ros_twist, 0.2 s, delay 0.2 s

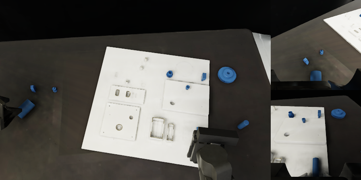R 302 -229 20, 84 -16 -51, -18 -98 1, 33. L 431 332 73, 66 -56 -51, -65 -76 -1, 53. Camera 154 -14 735, 42 -4 -91, -7 -100 1

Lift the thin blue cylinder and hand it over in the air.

right_twist: {linear: {x: -0.002, y: 0.000, z: 0.000}, angular: {x: 0.00, y: 0.00, z: 0.00}}
right_gripper: {position: 0.034}
left_twist: {linear: {x: 0.000, y: 0.000, z: 0.000}, angular: {x: 0.00, y: 0.00, z: 0.00}}
left_gripper: {position: 0.053}
